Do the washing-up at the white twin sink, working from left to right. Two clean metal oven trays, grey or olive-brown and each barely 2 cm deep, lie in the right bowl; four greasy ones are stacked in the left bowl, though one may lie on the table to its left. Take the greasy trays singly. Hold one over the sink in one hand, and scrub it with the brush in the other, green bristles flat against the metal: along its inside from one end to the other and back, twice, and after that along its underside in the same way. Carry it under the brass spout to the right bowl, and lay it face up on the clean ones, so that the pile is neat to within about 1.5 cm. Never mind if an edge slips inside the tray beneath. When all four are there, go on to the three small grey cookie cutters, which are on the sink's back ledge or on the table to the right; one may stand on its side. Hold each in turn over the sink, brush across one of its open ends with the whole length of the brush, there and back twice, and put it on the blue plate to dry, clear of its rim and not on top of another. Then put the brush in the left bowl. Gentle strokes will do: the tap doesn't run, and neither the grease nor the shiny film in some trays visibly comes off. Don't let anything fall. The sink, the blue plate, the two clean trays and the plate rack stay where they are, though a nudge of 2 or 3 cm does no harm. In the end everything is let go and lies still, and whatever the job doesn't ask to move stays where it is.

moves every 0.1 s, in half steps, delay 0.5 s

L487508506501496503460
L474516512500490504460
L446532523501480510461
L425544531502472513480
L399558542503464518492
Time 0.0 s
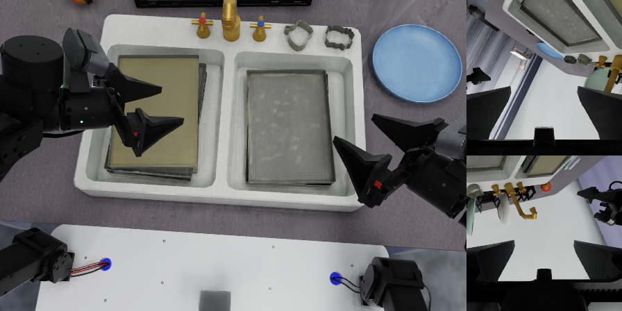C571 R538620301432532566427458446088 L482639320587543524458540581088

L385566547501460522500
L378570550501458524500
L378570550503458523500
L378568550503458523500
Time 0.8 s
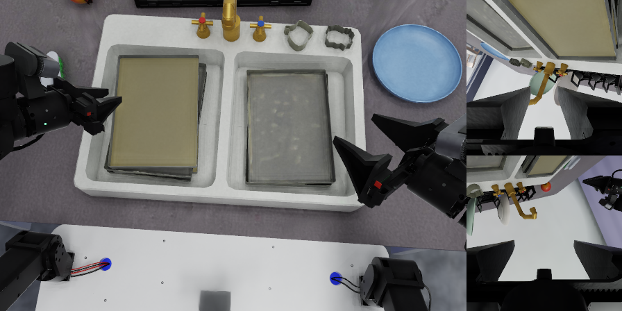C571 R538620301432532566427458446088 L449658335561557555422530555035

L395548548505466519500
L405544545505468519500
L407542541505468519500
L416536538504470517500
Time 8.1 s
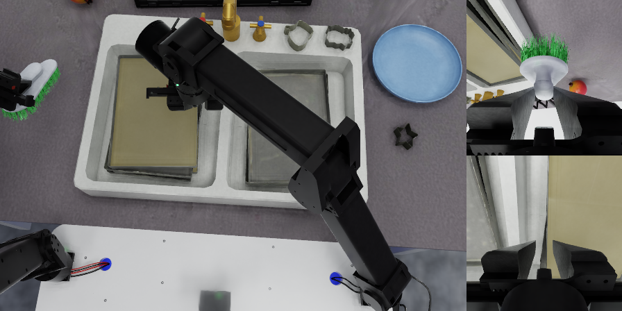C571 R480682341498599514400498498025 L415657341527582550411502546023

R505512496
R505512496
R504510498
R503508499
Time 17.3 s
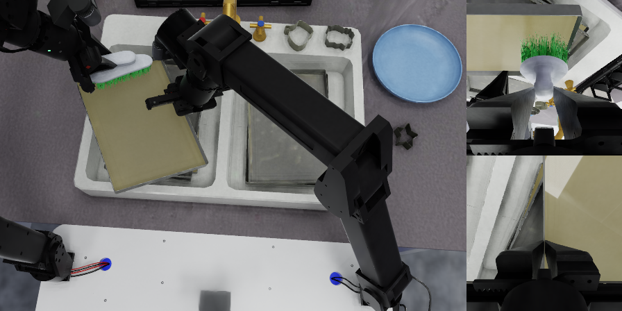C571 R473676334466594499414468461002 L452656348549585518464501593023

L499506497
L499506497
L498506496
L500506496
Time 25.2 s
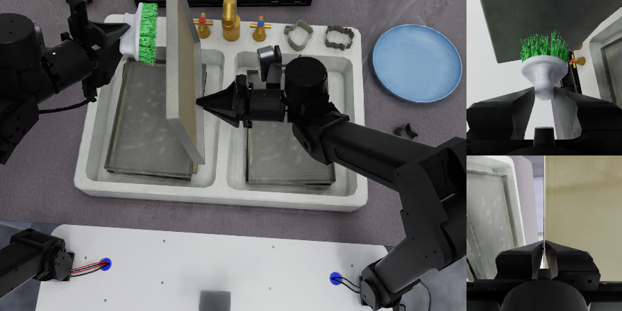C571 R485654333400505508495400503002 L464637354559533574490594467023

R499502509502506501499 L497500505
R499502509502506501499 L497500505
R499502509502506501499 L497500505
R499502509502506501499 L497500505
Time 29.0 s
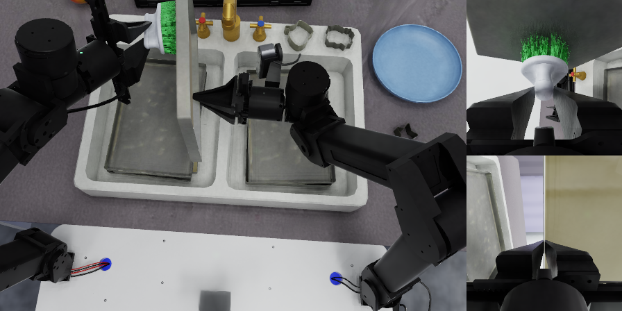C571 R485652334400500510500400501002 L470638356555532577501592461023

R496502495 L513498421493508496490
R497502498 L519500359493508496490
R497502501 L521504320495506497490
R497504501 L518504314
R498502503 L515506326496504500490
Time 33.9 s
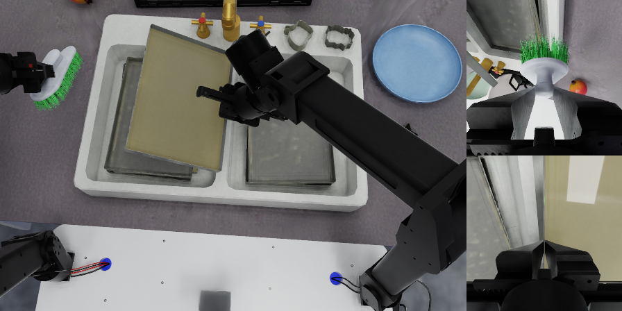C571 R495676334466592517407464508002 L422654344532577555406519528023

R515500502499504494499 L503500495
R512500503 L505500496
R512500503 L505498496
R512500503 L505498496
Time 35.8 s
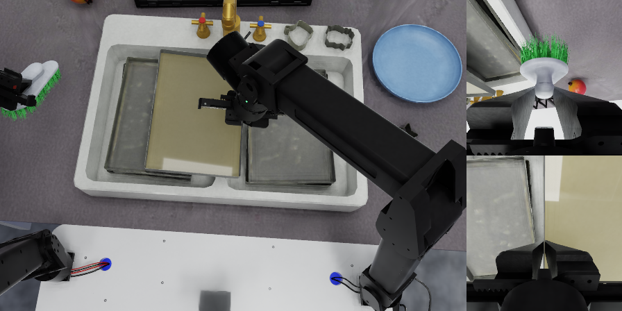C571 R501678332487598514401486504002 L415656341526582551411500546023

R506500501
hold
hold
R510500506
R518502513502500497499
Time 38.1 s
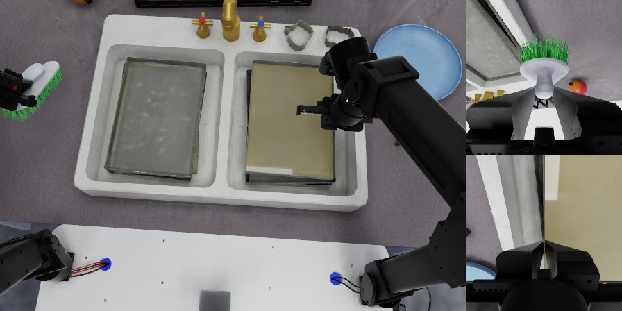C571 R548690334498599514400497506002 L416657340526582550411501546023

R500502493
R500502493
R499502494
R499502494
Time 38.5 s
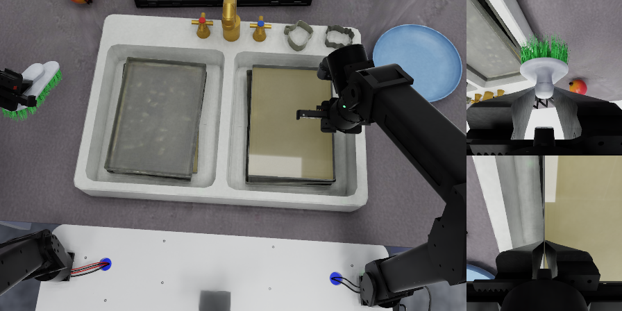C571 R548693335499599516400498504002 L416657340526582550411501546023

R500502493
R500502493
R499502494
R499502494
R500502493
R500502493
R499502494
R499502494
R501502494
R500502496
R499502494
R499502494
R500502493
R500502493
R499502494
R499502494
R501502494
R501502494
R499502494
R499502494
R499502494
R499502494497500501523
R500500493497500501523
R501498494498500499516
R503496495
R503488495
R506480494
R498468492
R487462490
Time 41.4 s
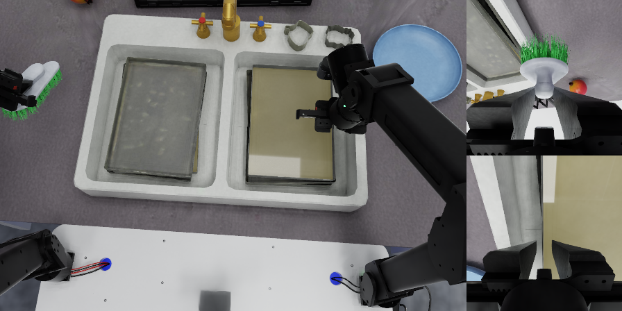C571 R548693335498599516400497504023 L416657340526582550411501546023

R459464487
R437472485495502497500
R406488485495504497500
R390502484494508494500
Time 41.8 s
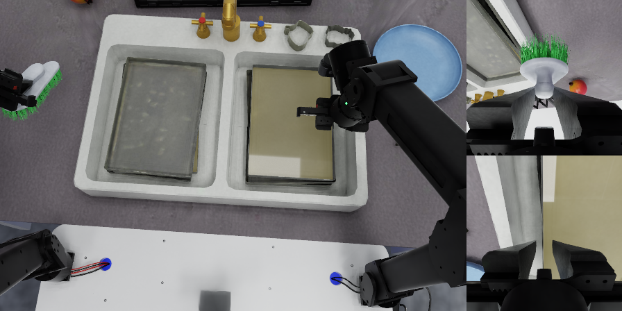C571 R547689335498599516400497505023 L416657340526582550411501546023

R382510486496508495500
R381510491496508495500
R383512499497506493500
R381512502497504493500
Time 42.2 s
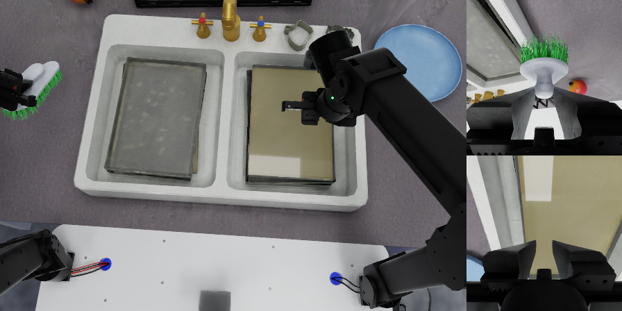C571 R534682334497599516400496503023 L416657340526582550411501546023

R388516506498504492500
R393520510500502493500
R419524514498504492500
R439526514499506490500
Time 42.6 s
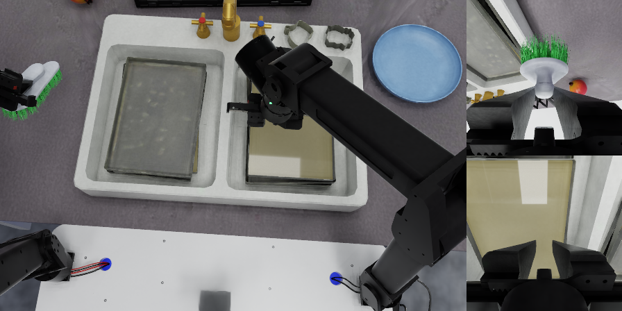C571 R508683334497599514400496505023 L416657340526582550411501545023

R473526514498508487500
R492524509498508487500
R503516507498504492500
R503510502499498497500
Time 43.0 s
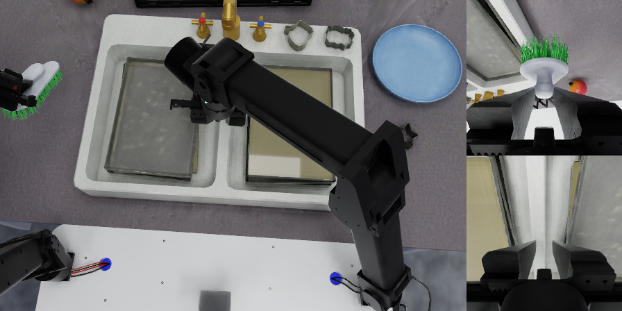C571 R485685336496599515400495505023 L416657340526582550411501545023

R506508501
R507508500
R507504500
R508504498
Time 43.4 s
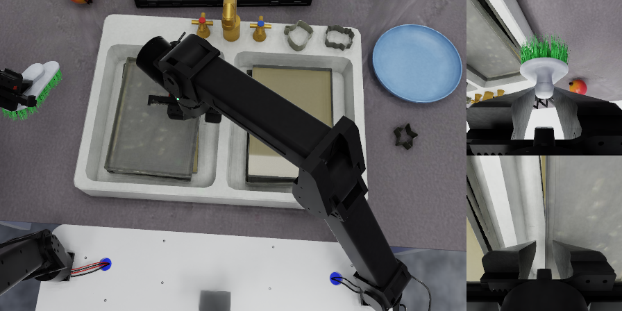C571 R479688339499599514400498509023 L416657340526582550411501545023

R508504498
R508504498
R508504498
R508504498
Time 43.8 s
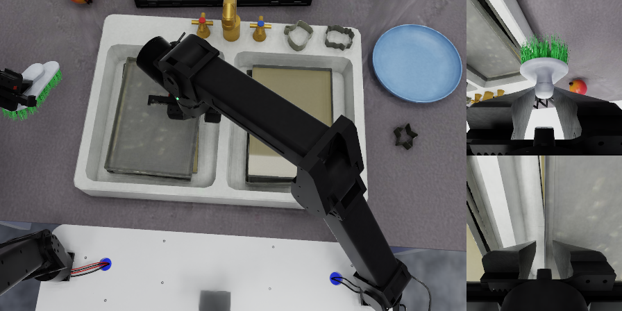C571 R479689339499599514400498509023 L416657340527582550411501546023

R507504500
R506504499
R506504499
R507504500
R507504497
R508504498
R508504498
R506504499
R506502499
R506502499
R506502499
R506502499
R506502499
R504502500
R504502500
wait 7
R500506500
R500512500
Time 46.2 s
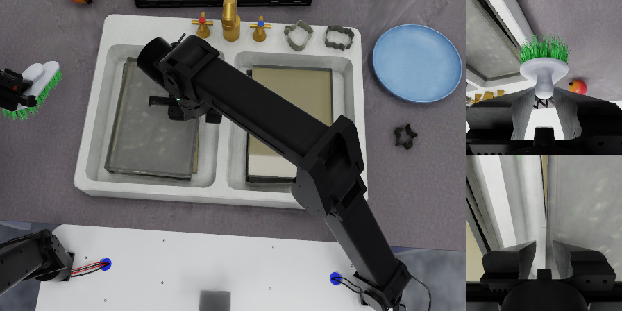C571 R480690339500599514400499508023 L416657340527582550411501545023

R499512502
R498512503
R498514503
R498514503
R496512502
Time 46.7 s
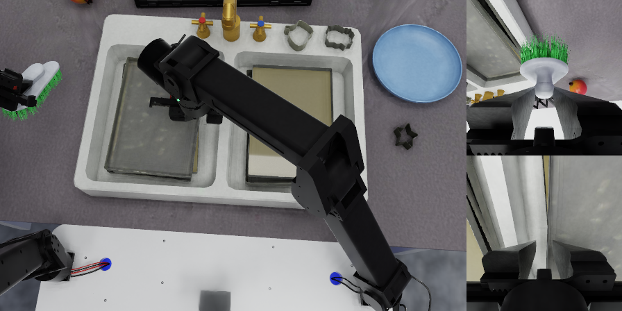C571 R480691339501599513400500508024 L416657340527582550411501545023

R496512502
R499514502
R498514503
R498516503
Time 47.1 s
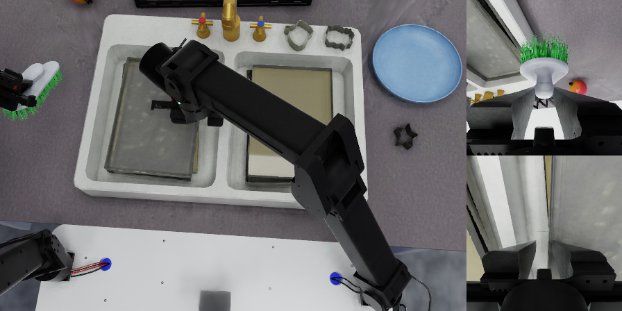C571 R480693339501599513400500508024 L416657340527582550411501545023

R500500500
hold
hold
hold
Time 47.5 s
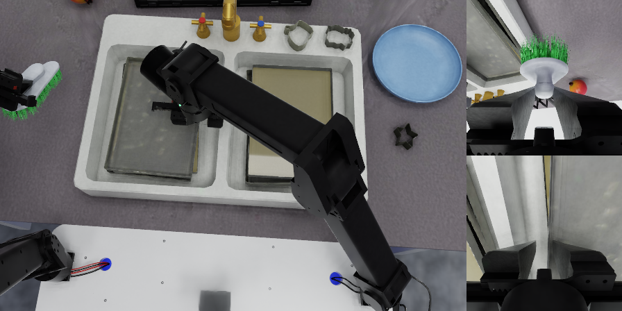C571 R480695339500599514400499508024 L416657340527582550411501545023

R499502502500500500477
R500504500500500500477
R500504500500500500490
R501504498
R501504498
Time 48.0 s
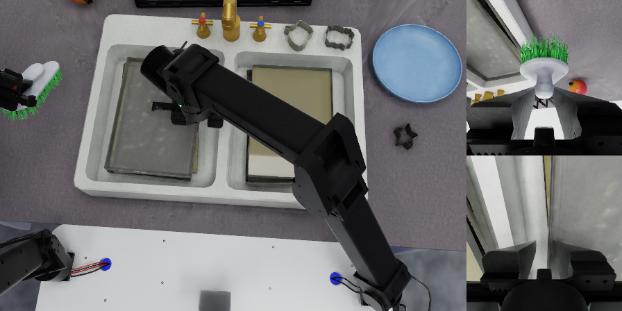C571 R480695339500599514400499508017 L416657340527582550411501545023

R503504499
R501494498499500502499
R499484497500500507499
R493470496501496514499
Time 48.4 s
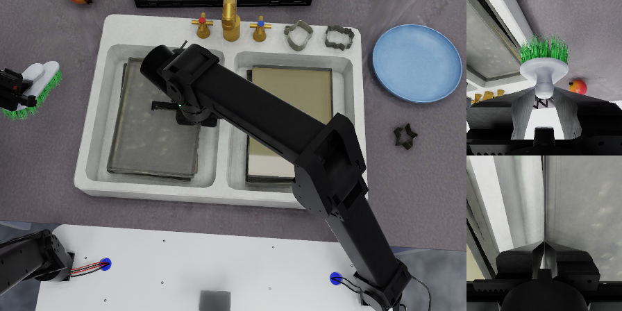C571 R480694339500599514400499508002 L416657340527582550411501545023

R483454497500492523499
R471446498499482528499 L512494503500508500490
R465444500500474531499 L523490505498516499490
R465454500499466528499 L550478510497532501490
R463458499498462527499 L573472512496546502490
R462460498498458527499 L597462515496562502490
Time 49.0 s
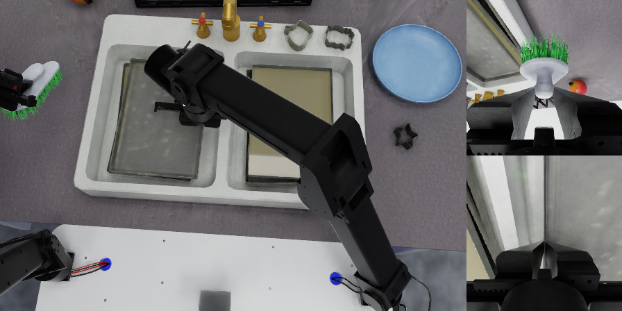C571 R481691338496599513400495506002 L416657340527582550411501545023

R461458495498458527499 L607460514495570504490
R465462492497460524499 L605470513495568504490
R469464490495464523499 L594482511495562504490
R474476489493472519499 L571508511493546503490
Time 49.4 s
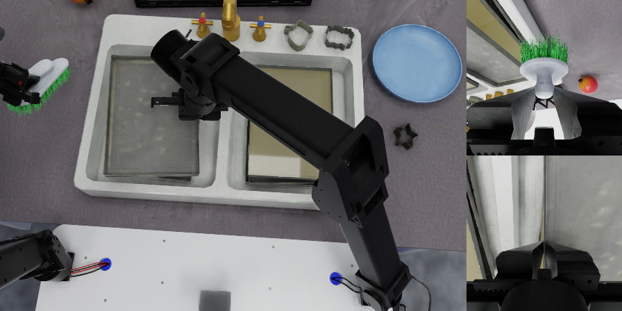C571 R478684337482598509402483489002 L424653342534583544420501560023

R478484486492478516499 L555528513494532501490
R478486494497488512499 L537544513497516501490
R478484501500496512499 L528548519501508498490
R478486501500500512499 L518536516
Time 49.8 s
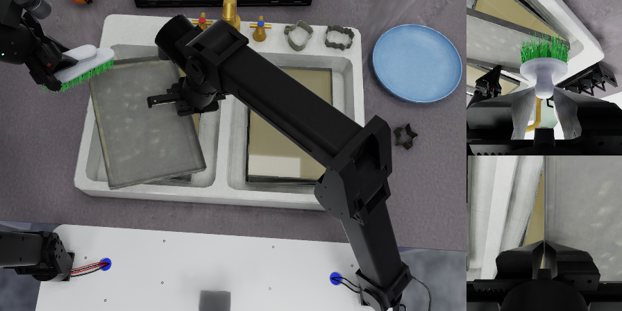C571 R474678335470595503409473468002 L443646345546585526451501587023

R481488500500498512499 L515522514503502495490
R482488498499498509499 L506514506501500498490
R482488498499498509499 L498510499499500502490
R482488498499498509499 L497504498
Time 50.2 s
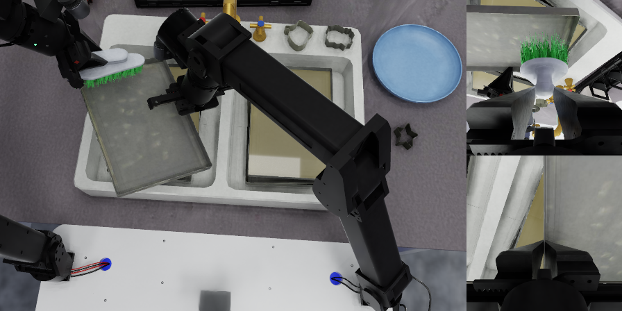C571 R474677334468595499413470461002 L451653347549586517464503593023

R483490497498498511499
R483488497498498511499
R482488496498498511499
R480486497498498511499
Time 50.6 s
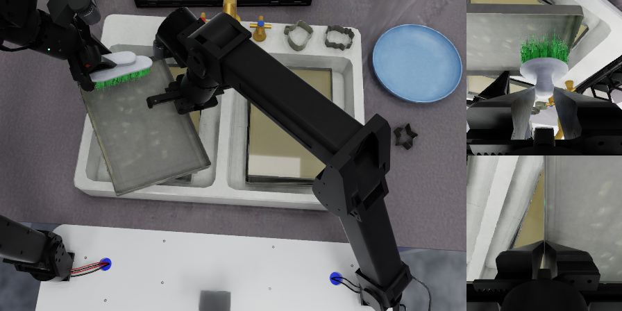C571 R474677335468595499413470461002 L452657348550585518464502593023

R480486497498498511499
R482486496498498511499
R484490495498498511499
R483490494498498511499
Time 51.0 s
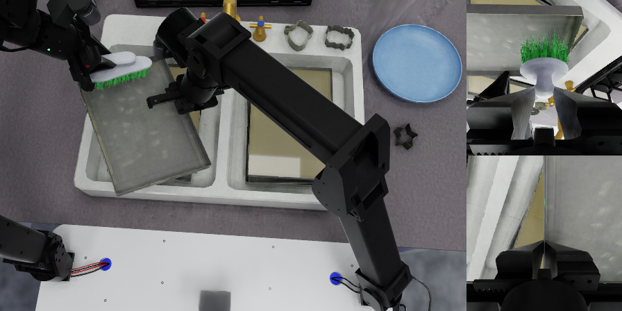C571 R474677335468595499413470461002 L452657348549585518464502593023

R482486496498498511499
R479482499500498512499
R480482497500498512499
R482486496498498511499
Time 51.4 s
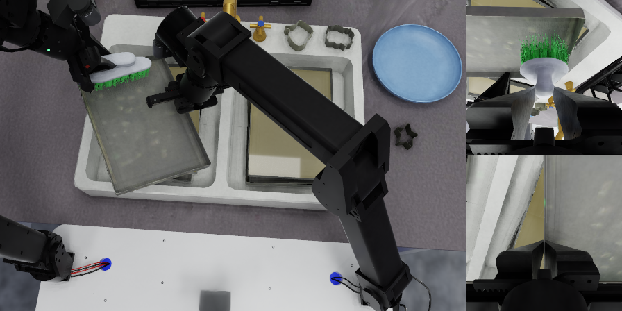C571 R474677335468595499413470461002 L451657348549586517464502593023

R483486497498498511499
R482486496498498511499
R482486496498498511499
R482486496498498511499
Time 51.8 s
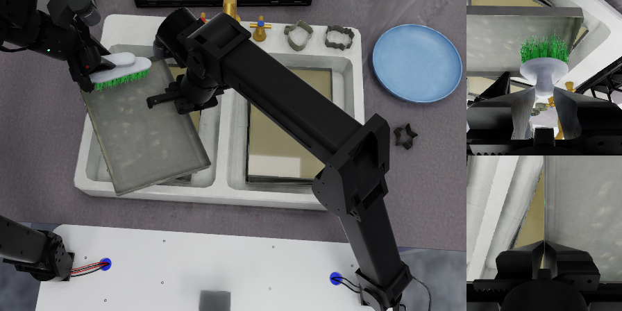C571 R474677335468595499413470461002 L451657348549586517464502593023

R482486496498498511499
R482484496498498511499
R485488498499498509499
R489492498500500507499
R491494499
R492492498
R491490499
R492490498
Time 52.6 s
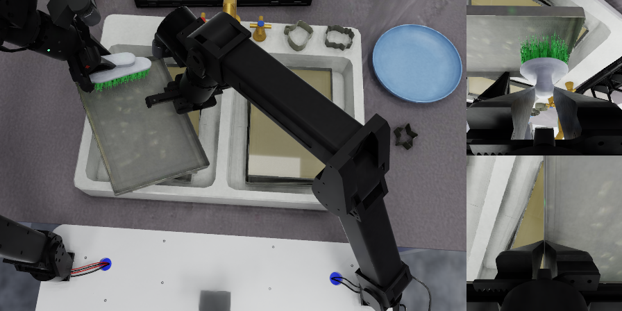C571 R473676334466594499414468461002 L451657348549586517464502593023

R492490498 L500504500
R492490498 L498510499
R492490498 L496512500
R492490498 L497510501
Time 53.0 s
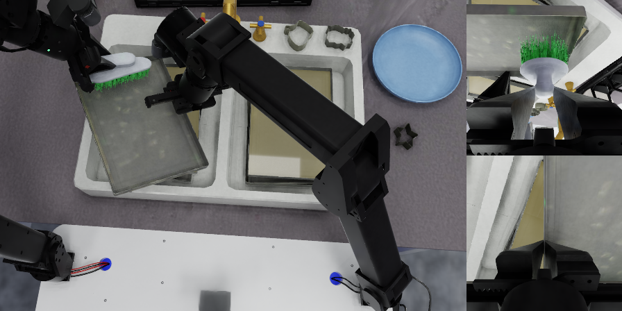C571 R473677335466594499414468461002 L451657348549586517464502593023

R494492499 L497506501
R496496500 L497506501
L497506501
L496510500
L494512499
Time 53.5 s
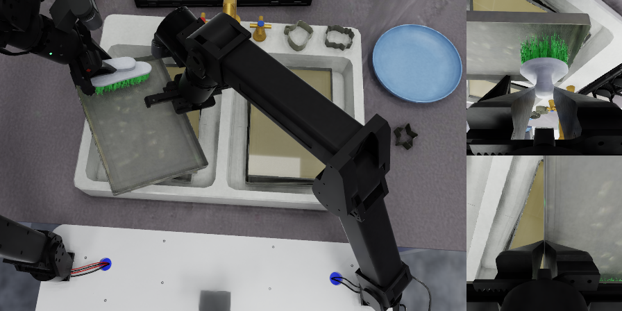C571 R472676334465594499414467461002 L451660347548586516464503593023

L500500500500500500490
R496498502 L500500500
R496498502
hold
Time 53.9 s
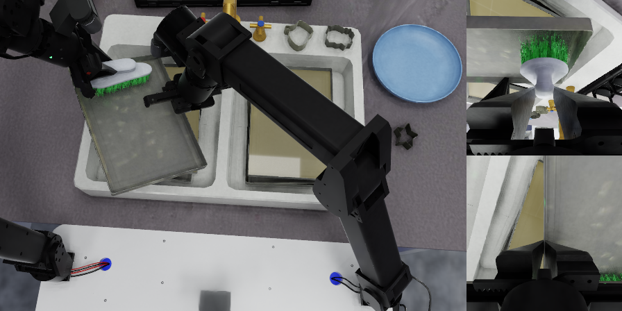C571 R472676334465593498414467462002 L451661348550585517464502593023

hold
L507504469501498498490
L514506438503496499490
L540506377
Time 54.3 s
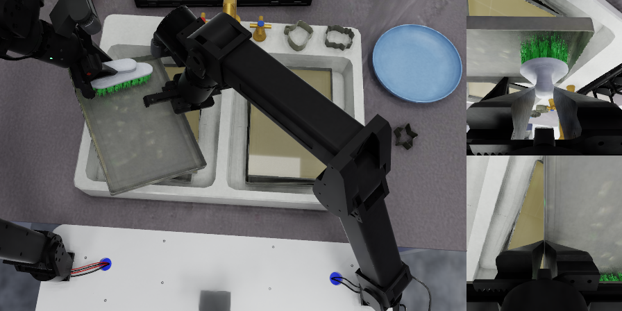C571 R472676334464593498414466462002 L451661348551584517465502593023

R502500504 L563504339501496498490
R502500504 L570504329500496496490
L563504344499494494490
L538502408498494496490
L512502461496496495490
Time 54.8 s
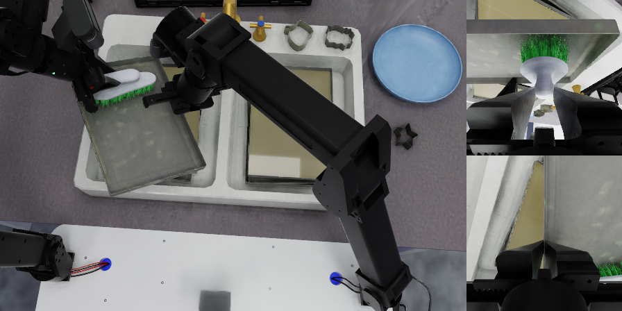C571 R471675334464593498414466461002 L457662332551584519465500594023

L474502554
L445504612
L424502662504502498490
R500498496 L417498677505508496490
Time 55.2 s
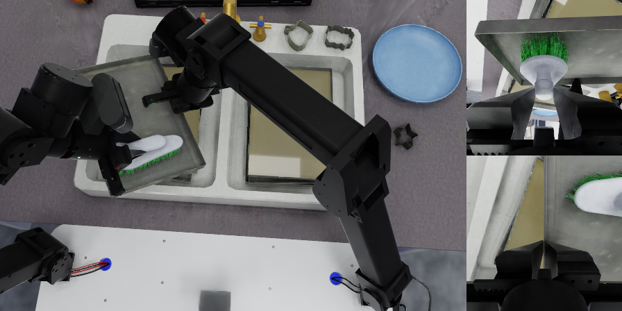C571 R471675334463593499415466461002 L467662306553583518467501595023

R499498497 L432498653507508497490
L449496617509506496490
L493496519508504498490
L524498446506500499490
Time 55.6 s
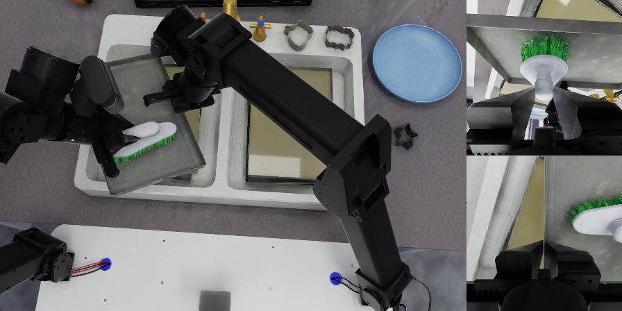C571 R472676335464593499414467461003 L459663325554582518462505592023

L559496370
L572498337503498495490
L573500331501496494490
L566500346500492493490
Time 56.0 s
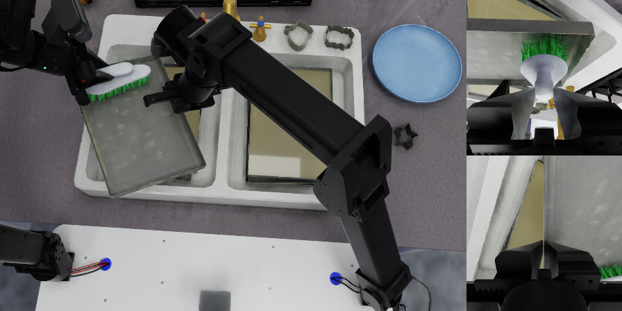C571 R472675334464593498414466462003 L448664348555581521463501593023

L539500409499494494490
L514500462498496496490
L473502556499498497490
R499504497 L444502618499500494490
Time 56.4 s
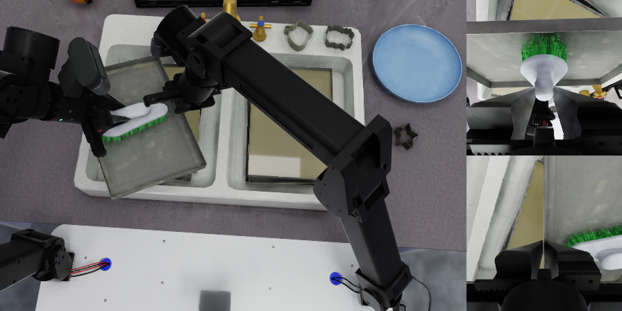C571 R472675334464593498414466461003 L462664317557580520467500594023

R500502496 L424500667503502495490
R499502494 L420498681507508497490
R499500494 L437496644509508496490
L458494599509508496490
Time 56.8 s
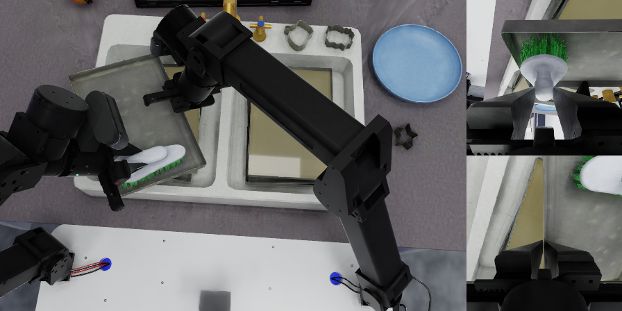C571 R472675335464593499414466461004 L465664309558579520465503594023

L485470540507506497490
L499450509
R501508498495502504497 L510446499498488487490
R499514497491506511497 L511454505494472480490
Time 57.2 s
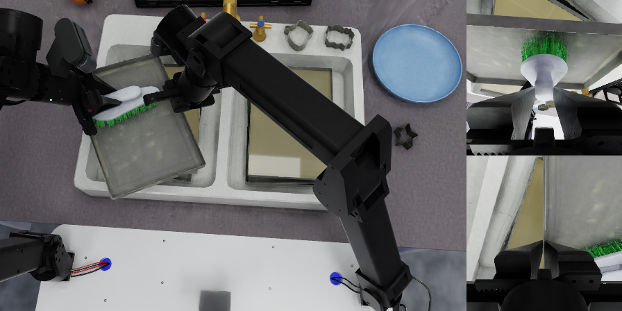C571 R472675335464593499414466461004 L450665342559578521463504593023

R499518497486512519497 L513450510488456469490
R500516500484518526497 L514442516486450461490
R503514499481524535497 L513432517481440451490
R508514498477526542497 L513424517478432444490
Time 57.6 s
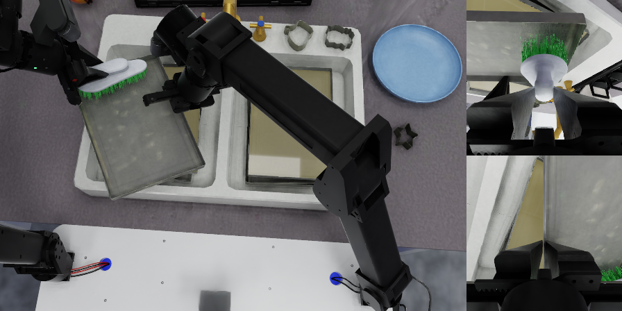C571 R471676334463593498415465462004 L447660347560577522462502593023

R522502499475532553497 L508418514477426439490
R531490500475538560497 L504420512476424436490
R536468506483540567497 L503434511476424436490
R537452509489538571497 L503448514478424437490
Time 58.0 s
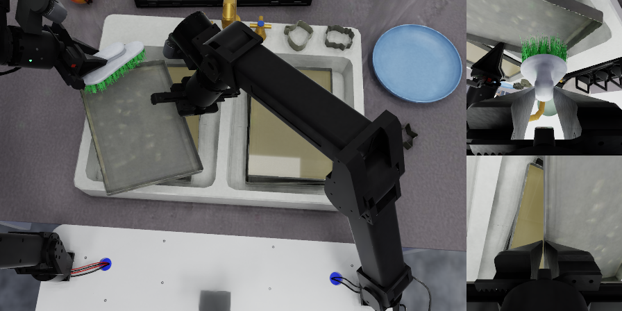C571 R473679334450586493417450476004 L449651350565568535438521575023

R523430509499528570497 L516464517474428432490
R508416510508520568497 L527474517472434427490
R490408505516508562497 L543482514467444424490
R482408503520502555497 L552484511465452422490
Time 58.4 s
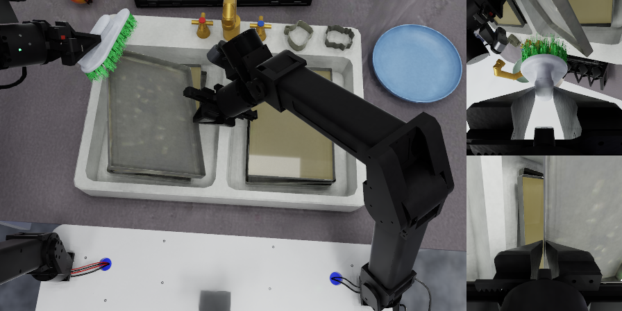C571 R482680334423564496436424505004 L450639352564552556424556534023

R478418498519498545497 L552484506470464427490
R479428496517496537497 L547484503473470434490
R481448493514496527497 L539482501477476446490
R487460494512498522498 L533482499482482454490
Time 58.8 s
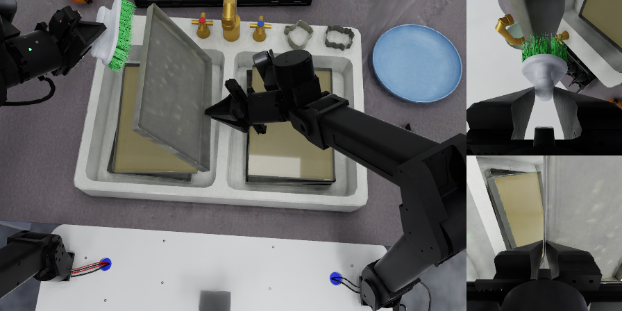C571 R487668335405529509472405513004 L454637354556542571448585491023

R492478498509502512500 L518482502492488471490
R499490502506504506500 L504482505499494486490
R500498507503506502500 L499480506506496494490
R502500508502506501499 L498482503507498497490
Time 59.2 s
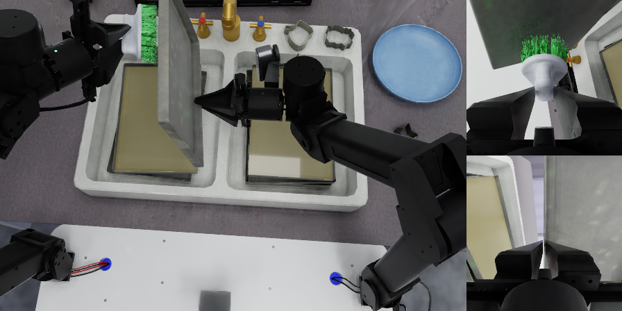C571 R485655334400505507496400504002 L464638354558537573487592464023

R502498508502506501499 L497482505508498498490
R502500508503506499499 L498482503508498498490
R502500508504506500499 L498484503508498498490
R502500508504506500499 L498484503508498498490
